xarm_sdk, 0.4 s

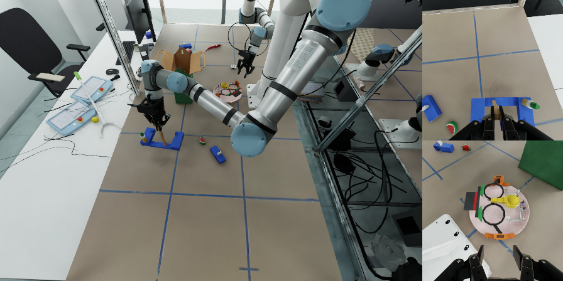R 180 -96 123, 28 29 -91, 70 -71 -1, 61. L 664 540 255, 5 31 -95, 99 -16 0, 13. Camera 388 1115 996, 1 -56 -83, -100 -3 1
right.set_servo_cartesian([179.8, -96.2, 122.7, -179.6, -24.0, 44.4])
right.set_gripper_position(591)
left.set_servo_cartesian([664.4, 540.5, 254.8, -179.9, -18.1, 81.0])
left.set_gripper_position(127)

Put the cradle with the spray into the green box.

right.set_servo_cartesian([179.7, -96.1, 122.8, -179.6, -24.0, 44.5])
right.set_gripper_position(588)
left.set_servo_cartesian([665.1, 539.0, 262.4, -180.1, -18.0, 81.0])
left.set_gripper_position(0)
